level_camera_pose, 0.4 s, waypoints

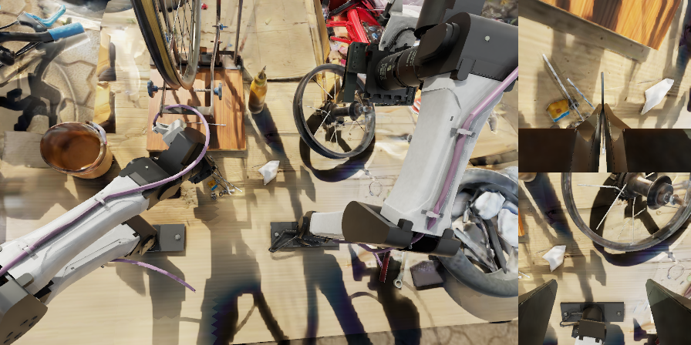R 269 425 288, -1 88 48, 100 1 1, 87. L -49 663 197, 29 81 51, 76 -52 39, 2. Camera 712, 12 96 26, 99 -12 0
R567606322499588548600501501087 L488666299529581551576448539002

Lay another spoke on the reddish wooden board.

L477669317496567574529430565000
